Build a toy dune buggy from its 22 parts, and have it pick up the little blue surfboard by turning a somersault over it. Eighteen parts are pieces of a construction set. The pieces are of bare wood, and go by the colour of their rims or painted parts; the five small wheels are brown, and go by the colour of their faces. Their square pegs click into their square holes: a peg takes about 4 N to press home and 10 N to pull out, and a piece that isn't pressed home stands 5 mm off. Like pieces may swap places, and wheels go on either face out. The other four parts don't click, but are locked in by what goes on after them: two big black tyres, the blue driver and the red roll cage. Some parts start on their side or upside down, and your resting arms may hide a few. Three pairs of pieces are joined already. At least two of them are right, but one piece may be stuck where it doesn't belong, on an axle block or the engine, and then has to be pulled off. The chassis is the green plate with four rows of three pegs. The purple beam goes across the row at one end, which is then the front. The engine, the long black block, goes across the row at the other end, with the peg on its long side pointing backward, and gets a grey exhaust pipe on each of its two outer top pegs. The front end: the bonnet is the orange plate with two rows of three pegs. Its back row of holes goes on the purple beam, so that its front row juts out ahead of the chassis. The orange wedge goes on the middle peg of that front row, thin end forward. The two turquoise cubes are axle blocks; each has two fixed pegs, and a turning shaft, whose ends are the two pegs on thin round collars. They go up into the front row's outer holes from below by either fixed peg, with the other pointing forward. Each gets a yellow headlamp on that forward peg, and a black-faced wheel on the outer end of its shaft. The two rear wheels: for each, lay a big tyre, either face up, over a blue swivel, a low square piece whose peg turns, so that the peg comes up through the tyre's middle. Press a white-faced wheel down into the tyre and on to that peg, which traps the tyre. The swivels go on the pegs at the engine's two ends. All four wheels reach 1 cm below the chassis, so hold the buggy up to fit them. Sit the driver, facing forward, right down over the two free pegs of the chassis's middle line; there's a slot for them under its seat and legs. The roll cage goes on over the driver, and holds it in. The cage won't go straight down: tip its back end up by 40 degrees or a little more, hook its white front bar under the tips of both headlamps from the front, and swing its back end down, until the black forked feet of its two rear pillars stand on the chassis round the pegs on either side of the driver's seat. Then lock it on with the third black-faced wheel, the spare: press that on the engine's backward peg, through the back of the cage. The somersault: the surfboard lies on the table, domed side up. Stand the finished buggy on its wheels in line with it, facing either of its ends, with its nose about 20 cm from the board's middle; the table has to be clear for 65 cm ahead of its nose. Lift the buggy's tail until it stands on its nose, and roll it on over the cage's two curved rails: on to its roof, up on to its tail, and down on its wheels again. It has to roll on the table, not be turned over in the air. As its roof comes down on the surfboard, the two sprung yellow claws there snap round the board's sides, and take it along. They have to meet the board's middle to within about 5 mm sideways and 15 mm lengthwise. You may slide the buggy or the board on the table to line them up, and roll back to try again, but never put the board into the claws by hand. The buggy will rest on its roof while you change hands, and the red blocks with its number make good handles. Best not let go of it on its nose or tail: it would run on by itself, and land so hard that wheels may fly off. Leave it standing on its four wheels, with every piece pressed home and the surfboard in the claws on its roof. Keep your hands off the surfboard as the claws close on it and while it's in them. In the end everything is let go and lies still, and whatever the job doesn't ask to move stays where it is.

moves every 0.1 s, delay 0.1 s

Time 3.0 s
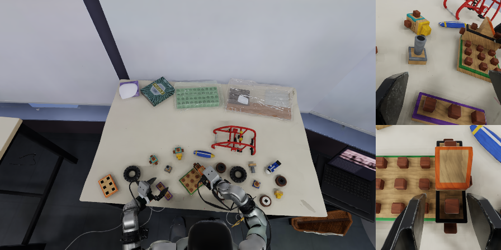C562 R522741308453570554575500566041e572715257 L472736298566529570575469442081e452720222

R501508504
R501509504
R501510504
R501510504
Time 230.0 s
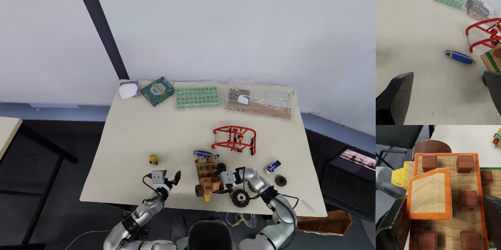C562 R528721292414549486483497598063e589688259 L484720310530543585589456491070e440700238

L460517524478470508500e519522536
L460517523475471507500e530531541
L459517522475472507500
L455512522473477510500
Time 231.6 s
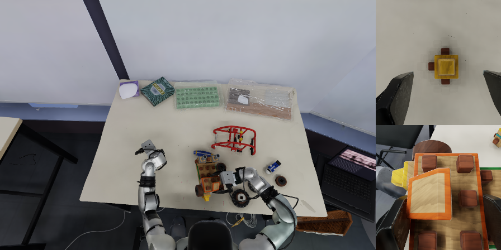C562 R528721292414549486483497598063e589688259 L458733329472588539581500559070e463701271

hold
hold
hold
L497506502501500500487
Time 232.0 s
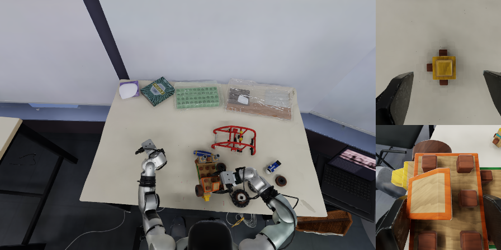C562 R528721292414549486483497598063e589688259 L458732329471587539581500559070e463700271

L494514503501500500487
L493519503501499500492
L494519501
L495516501
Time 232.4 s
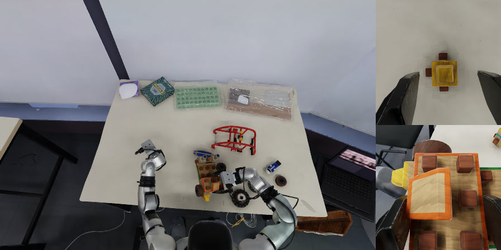C562 R528721292414549486483497598063e589688259 L456737331472587541581499559058e463701271

L497511501
L498510500
L499510500
L500510501
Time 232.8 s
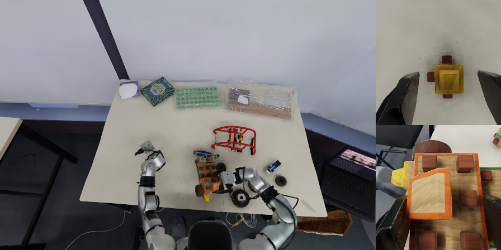C562 R528721292414549486483497598063e589688259 L455739331471587541581499559058e463701271

L500512501
L500512500
L500509500
L501505500
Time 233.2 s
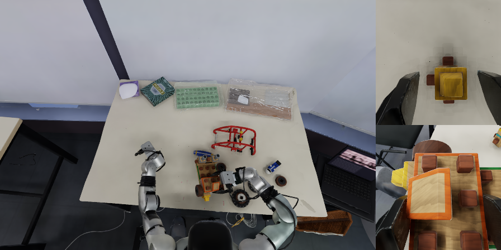C562 R528721292414549486483497598063e589688259 L455742332471587541581499559058e463701271

L501504500
L501503500
L501502499
L502501500
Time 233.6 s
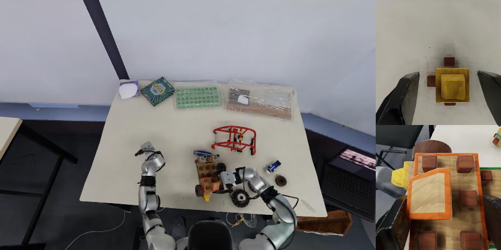C562 R528721292414549486483497598063e589688259 L455743331471587540581499559058e463701271

hold
hold
hold
L500501499500500500460
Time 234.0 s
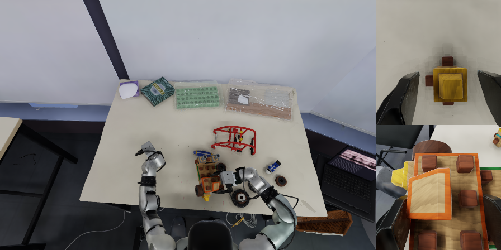C562 R528721292414549486483497598063e589688259 L455743332472587541581499559058e464702271

L500501499500500500460
L500500500500500500474
L500500500500500500488
L500500500500500500488
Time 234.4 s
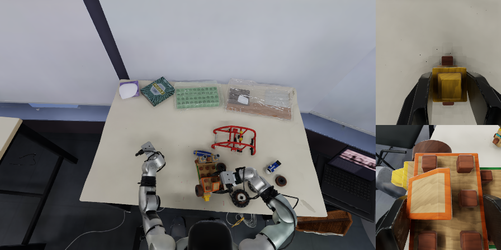C562 R528721292414549486483497598063e589688259 L455743332472587541581499559030e463702270

L500500500500500500488
R497497504497505502490 L500484500502500501490
R494494509494510505490 L500469500504500503490
R490491514490516509490 L501465501515502509490
R488488516488519512490 L500471501524503515490
R486487518487521513490 L503472501532504519490
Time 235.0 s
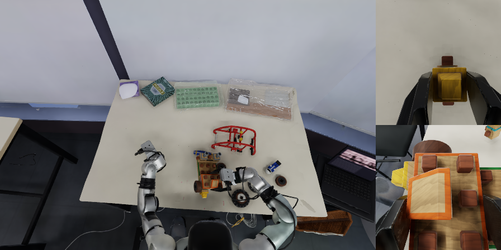C562 R526720297409542497499505600063e589689259 L455737331466579552582498557030e461706267

R486487518487521513490 L504466503535504521490
R486487518487521514490 L507466502536504521490
R487487518487521513490 L509467501536505521490
R487486518487521513490 L510469500533509522490
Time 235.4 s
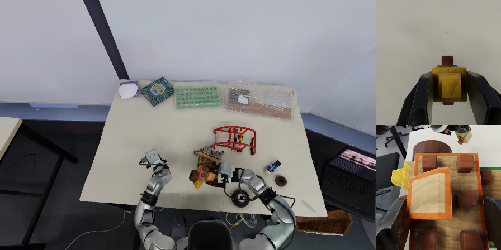C562 R522717304406530517524520595063e588691259 L456728330454544577585496553030e457715256

R487485517487520513490 L512470499529513524490
R487485517487520514490 L513473498525516526490
R487486517487520514490 L514476496523518527490e492505478
R488487515490517512490 L517482494522520527490e494505479
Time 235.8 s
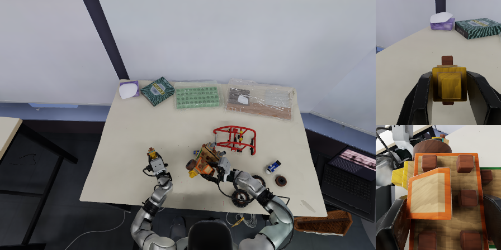C562 R518714311410521538543538582063e588693259 L460721330462505592592506538030e455718248

R490488512492514510490 L518486492522520528490
R493489509495510508490e495513499 L520490490521519529490
R494489506496508507490e496514498 L521494489521519529490
R496491502498504505490 L522498488516520530490
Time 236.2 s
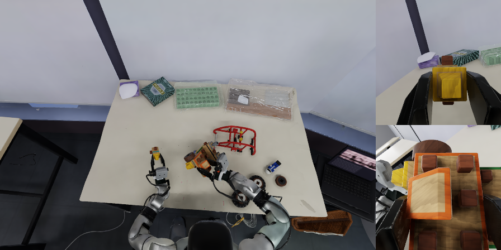C562 R516713315415518549551549570063e586697259 L466717327486472595594527522030e453719244

R498492501 L522501487512521531490
R498494499 L523501487508522531490
R498496498 L522502487506521532490
R498496498 L521503487505521532490
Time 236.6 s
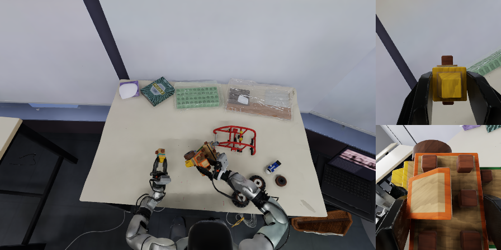C562 R516712315416517551552550569063e586698259 L473716323522460589582558505030e451716245

R498495498 L521505487505520532490
R498496498 L520506487504520532490
R498497498e498507498 L518507487504520533490
Re498507498 L517507487503519533490
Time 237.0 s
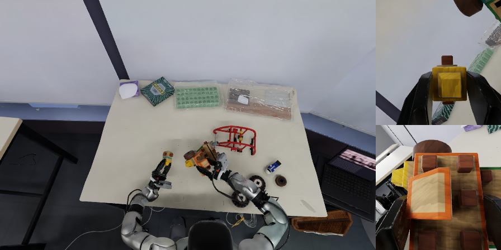C562 R515711315415515551551551569063e586699259 L481715319558468575554584494030e448710248

L517508487503518533490
R502500501 L516508487500516533490
L517506487499516534490
L516505488498515534490
